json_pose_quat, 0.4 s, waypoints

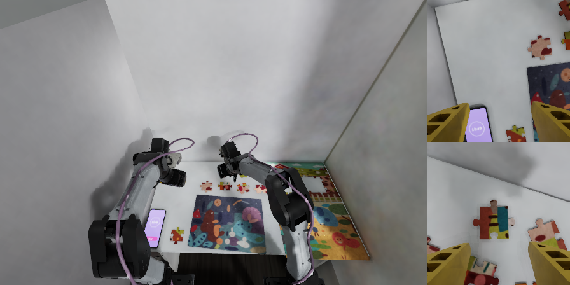R 467 -11 57, 50 15 -85, 34 -94 4, 61. L 338 227 164, 36 -7 -93, -17 -98 1, 65. Camera -97 28 821, 71 4 -71, 3 -100 -3
{"right": {"position": [0.467, -0.011, 0.057], "rotation": [0.029, -0.948, -0.169, -0.269], "gripper": 0.061}, "left": {"position": [0.338, 0.227, 0.164], "rotation": [0.020, 0.978, -0.085, 0.188], "gripper": 0.065}}

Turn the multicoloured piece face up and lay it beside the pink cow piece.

{"right": {"position": [0.396, -0.161, 0.123], "rotation": [0.021, -0.967, -0.123, -0.221]}, "left": {"position": [0.338, 0.227, 0.165], "rotation": [0.020, 0.978, -0.086, 0.189], "gripper": 0.066}}
